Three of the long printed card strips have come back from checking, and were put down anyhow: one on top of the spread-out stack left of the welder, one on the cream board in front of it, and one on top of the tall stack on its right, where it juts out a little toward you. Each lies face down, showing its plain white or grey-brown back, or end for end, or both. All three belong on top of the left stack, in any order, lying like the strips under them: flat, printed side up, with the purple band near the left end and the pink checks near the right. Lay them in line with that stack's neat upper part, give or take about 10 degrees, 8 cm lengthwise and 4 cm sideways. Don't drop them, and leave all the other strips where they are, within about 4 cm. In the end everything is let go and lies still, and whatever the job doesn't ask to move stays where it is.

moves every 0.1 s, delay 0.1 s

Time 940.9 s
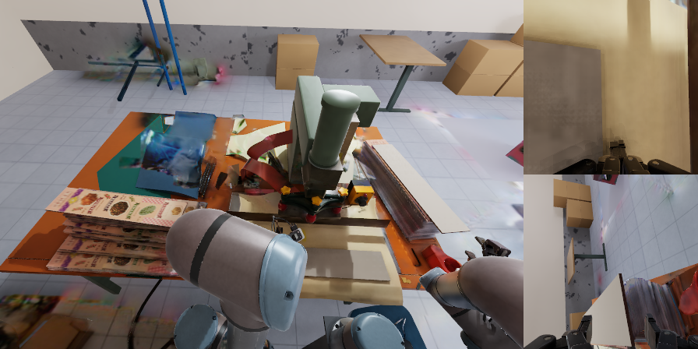C548 R681673331533538586486593465057 L520728357504588547508453588002

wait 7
L498500494499499500499
L495500489499498500499
L493500483499496500499
L492500480499495500499
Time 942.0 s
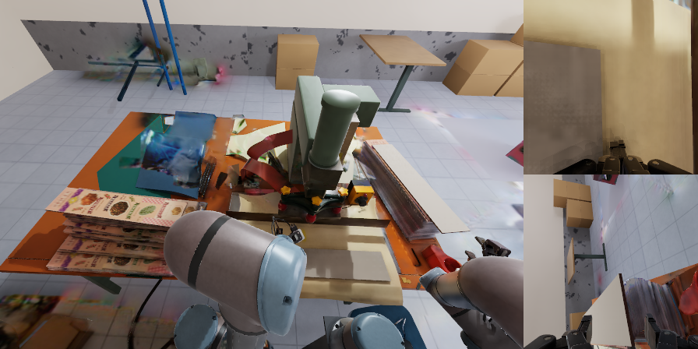C548 R681673331533538586486593465057 L520728356504588547507453588002

L491500478499495500499
L491500478499495500499
L491500477499495500499
L491499477500495500499
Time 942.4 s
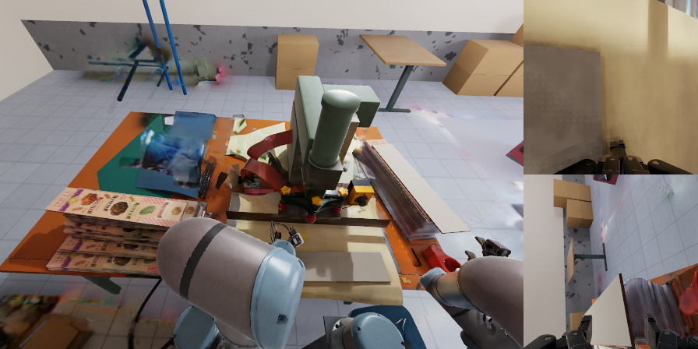C548 R681673331533538586486593465057 L518728351502589546504454589002

L493499482500496500499
L493499482500496500499
L493499481500496500499
L493500480499495500499
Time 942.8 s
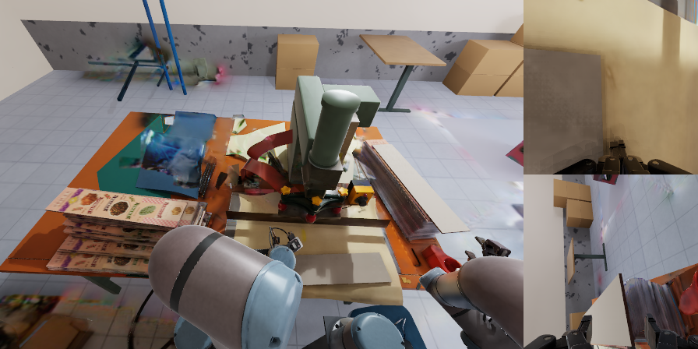C548 R681673331533538586486593465057 L516728346501589546500454589002

L494500484499496500499
L496500485500497500499
L497500487
L498499489
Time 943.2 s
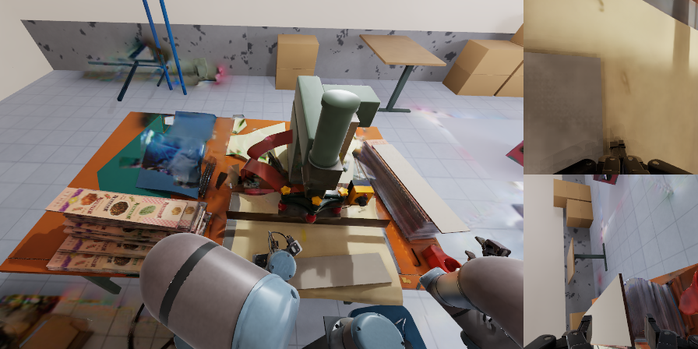C548 R681673331533538586486593465057 L515728341499589545498455589002

L499499490
L500493494
L501487497
L501485499
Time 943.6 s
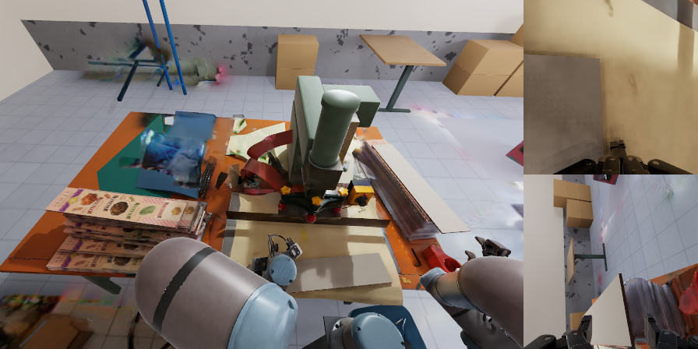C548 R681673331533538586486593465057 L515727339499589546497454589002

L505486497
L509488493
L509492493
L511495490500500500514
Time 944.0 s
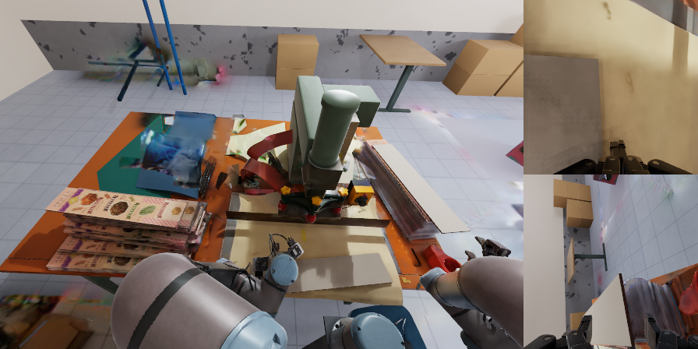C548 R681673331533538586486593465057 L516724338499589545497454589002

L513496488500500500509
L515497486500500500509
L516498485500500500509
L517498484
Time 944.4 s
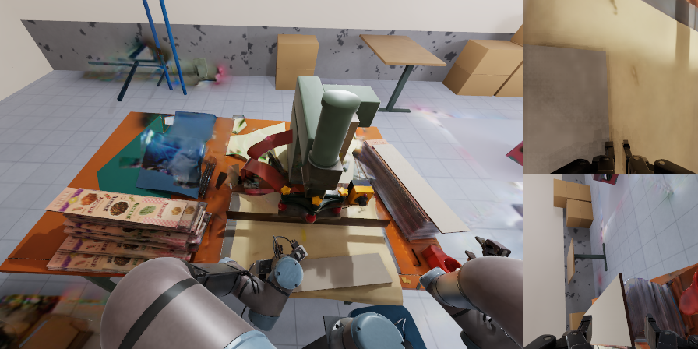C548 R681673331533538586486593465057 L519723335499589545497455589012

L517498484
L517498483
L517498483
L514498487
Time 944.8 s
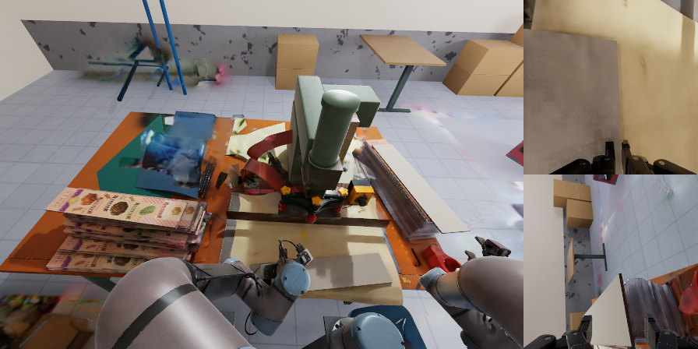C548 R681673331533538586486593465057 L523723331499589545497455589011

L514499486500500500506
L514499486501500500506
L514499484501500500506
L515499483501500500506
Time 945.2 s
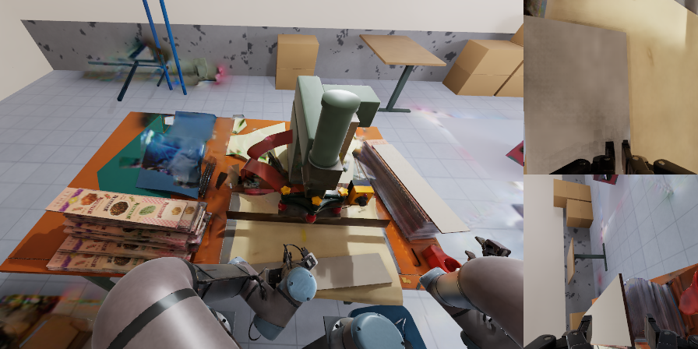C548 R681673331533538586486593465057 L526723327499589545497454589013

L516499483
L516498482
L514499485
L512498483503499500516
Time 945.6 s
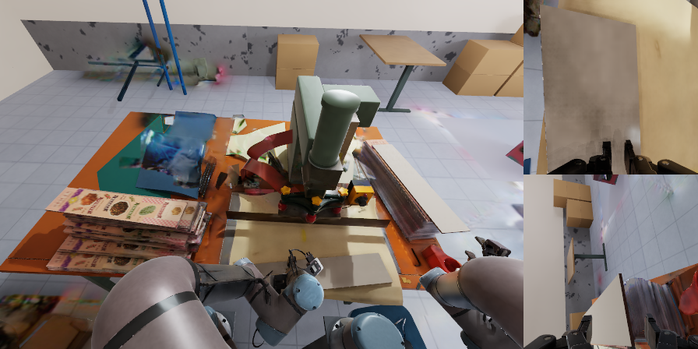C548 R681673331533538586486593465057 L530722323499589546497454589017

L510498483505499500516
L508498482507499500516
L507498482507499500516
L507498483507500500506
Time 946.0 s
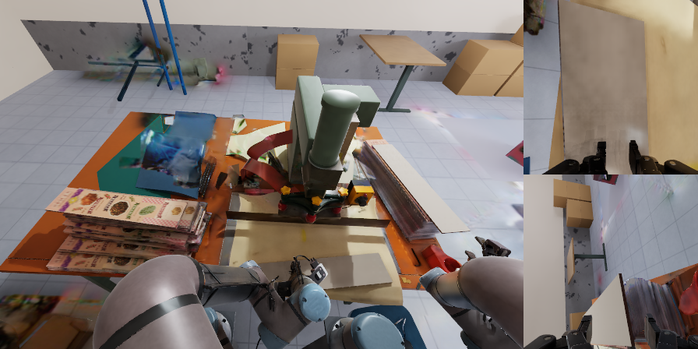C548 R681673331533538586486593465057 L533722319498587549497451587030

L505498486506500500500
L504498487506500500522
L503498488506500500522
L502498489506499500522
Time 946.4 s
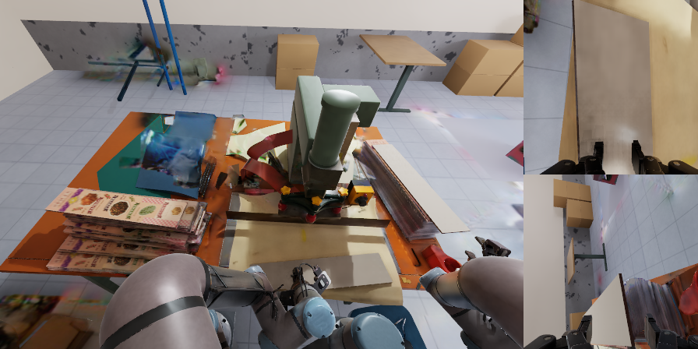C548 R681673331533538586486593465057 L534722315498585553497447584033

L501499489506499500521
L501499490506499500510
L501499491506499500500
L501499491506500500500
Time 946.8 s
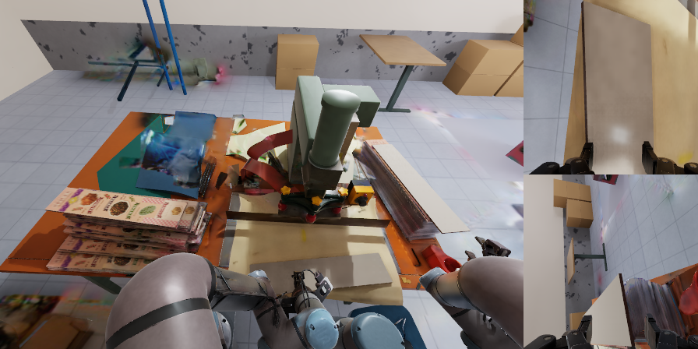C548 R681673331533538586486593465057 L534721313498582557496442582054

L501499492505500500500
L501499493504500500500
L501499494504500500500
L500499494503500500500
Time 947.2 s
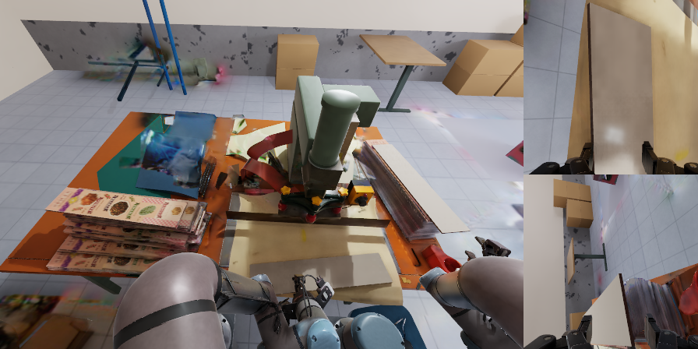C548 R681673331533538586486593465057 L535721311497579561496439579054

L500499495503500500500
L500500495
L500500496503500500500
L500500496
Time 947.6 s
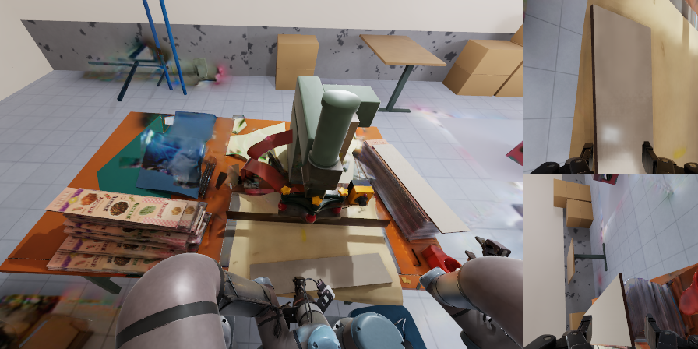C548 R681673331533538586486593465057 L535721309497578563496437578054

L500500496
L500500496503499500500
L500500497
L500500497
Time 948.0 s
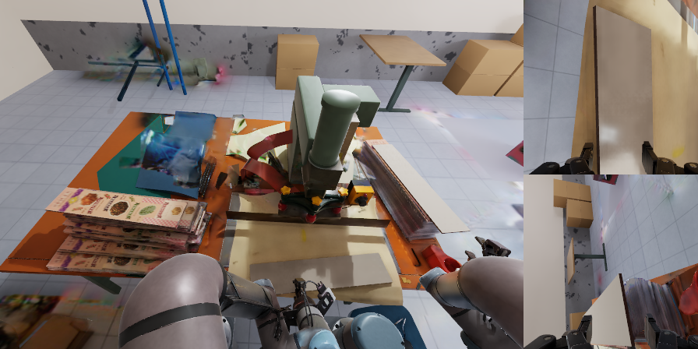C548 R681673331533538586486593465057 L535721308497576564496436576054

L501500497
L501500497502500500500
L501499497
L501499497
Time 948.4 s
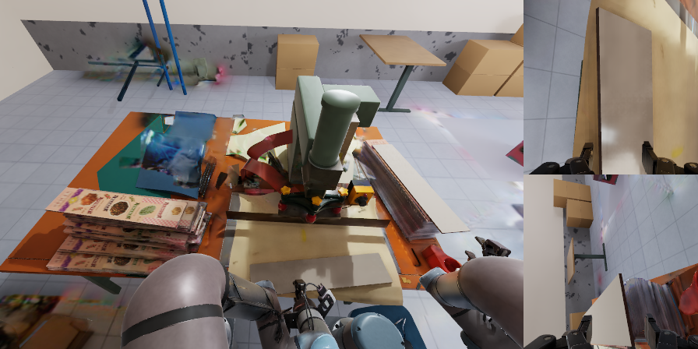C548 R681673331533538586486593465057 L535721307497575566496434575054

L501499498
hold
hold
hold
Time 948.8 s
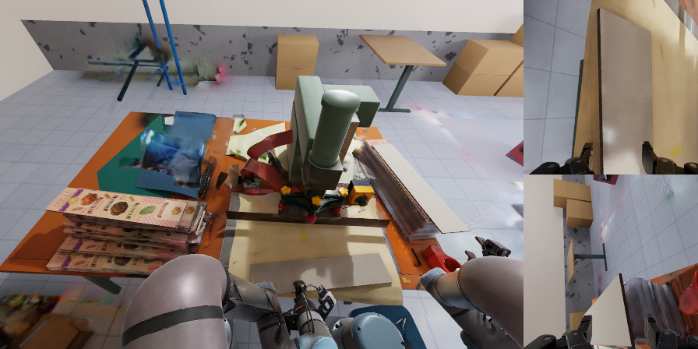C548 R681673331533538586486593465057 L535720307497575566496434575054

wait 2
R500503505502500498500
R501507510505500497500
R501510515507500495500
R502513518508500495500
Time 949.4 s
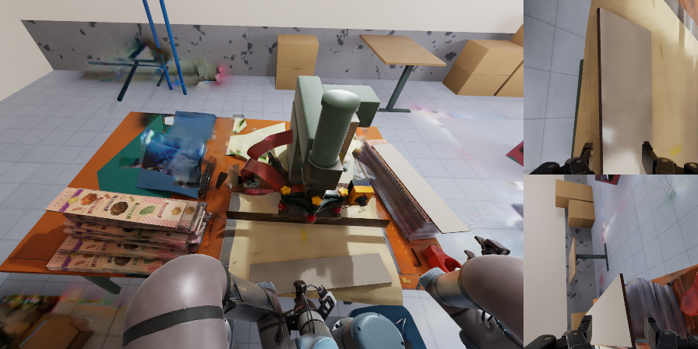C548 R681674332534536587488593466057 L535720307497575566496434575054

R502514519509499494500
R502514520509499494500
R501511516507499495500
R502511516507499495495
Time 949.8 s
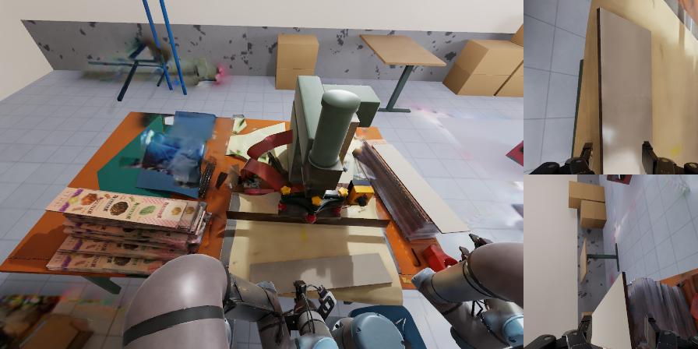C548 R681677336535528590492596473057 L535720307497575566496434575054

R502511516507500496495 L500501500501500500500
R503511518507500495495
R503512519508500495490
R503512520508499495500
